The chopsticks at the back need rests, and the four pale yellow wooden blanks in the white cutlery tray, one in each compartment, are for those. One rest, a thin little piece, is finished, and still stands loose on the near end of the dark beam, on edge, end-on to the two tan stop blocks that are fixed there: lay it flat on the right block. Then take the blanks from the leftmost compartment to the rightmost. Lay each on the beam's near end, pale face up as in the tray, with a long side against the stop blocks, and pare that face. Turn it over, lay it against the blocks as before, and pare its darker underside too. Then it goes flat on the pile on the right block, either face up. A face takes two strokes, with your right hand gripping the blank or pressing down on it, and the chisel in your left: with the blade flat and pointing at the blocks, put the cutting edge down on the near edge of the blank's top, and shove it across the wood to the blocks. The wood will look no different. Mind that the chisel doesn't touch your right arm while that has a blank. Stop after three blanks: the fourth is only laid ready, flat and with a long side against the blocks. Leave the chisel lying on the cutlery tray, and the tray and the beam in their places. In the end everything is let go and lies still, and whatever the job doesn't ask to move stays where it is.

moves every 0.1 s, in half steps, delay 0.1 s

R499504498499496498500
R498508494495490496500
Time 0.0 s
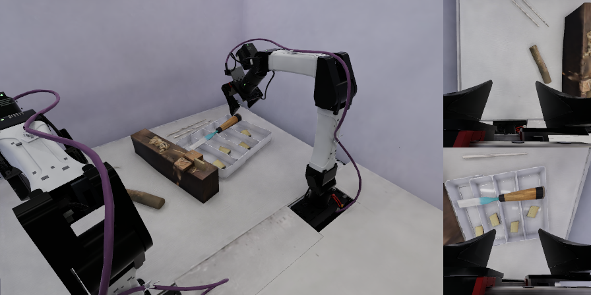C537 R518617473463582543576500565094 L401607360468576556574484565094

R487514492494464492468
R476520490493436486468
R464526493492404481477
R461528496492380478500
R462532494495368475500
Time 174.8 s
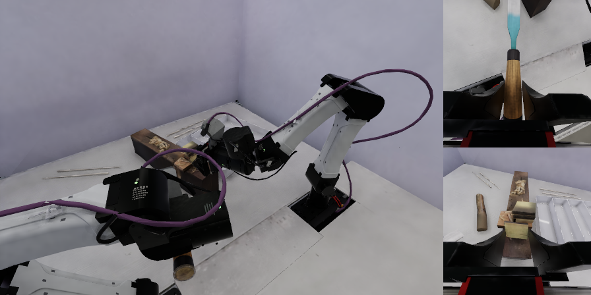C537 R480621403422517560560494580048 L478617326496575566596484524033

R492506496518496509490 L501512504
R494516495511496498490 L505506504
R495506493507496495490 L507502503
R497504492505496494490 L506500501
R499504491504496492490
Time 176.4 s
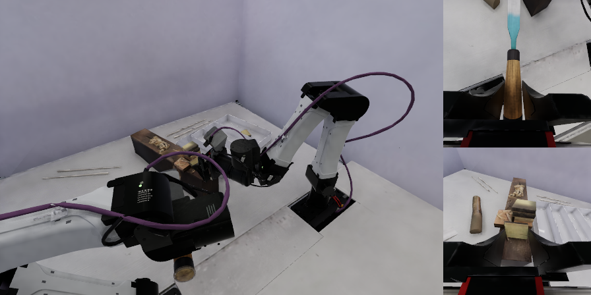C537 R480625404421508561560487579048 L478619327495575566596486523033

R497494495
R496494498
R496494498
R497494499
R498494501
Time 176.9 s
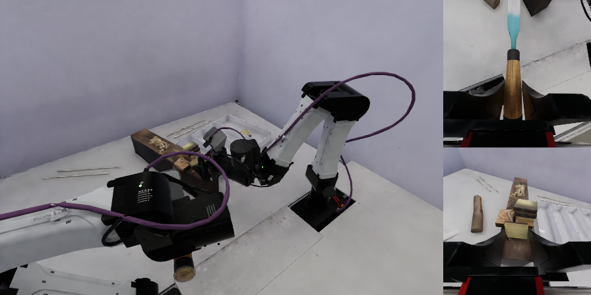C537 R479625403421509560559486580048 L478619327495575566596486523033

R498494501
R498496501
R499496503
R498498501498502504490
R498498501496502505490
R499502503
R500506500499502503490
R501508502499502503539
R501510502498502501539
R506510501499502496533
R510510500500502490500
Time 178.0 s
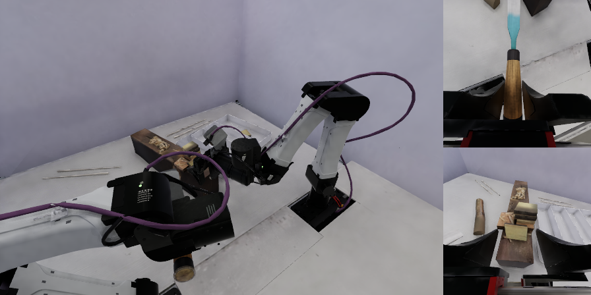C537 R479623403420507560559489580084 L478619327495575566596486523033

R516512499499502481500
R520510498495504475500
R527516496485506464500
R533528499475510454500
R539544500465512442500
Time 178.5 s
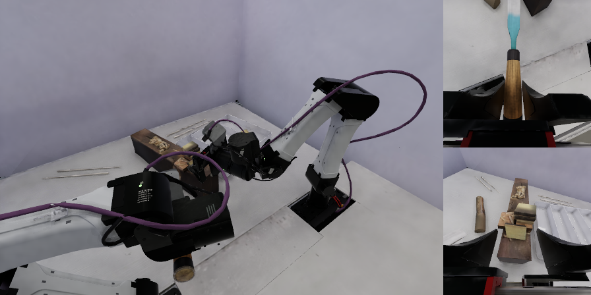C537 R480620402421514560559488580086 L478619327495575566596486523033

R546556500458514432500
R547562501451514425500
R551562504445516421500
R556566503438516414500
R563574496432514406500
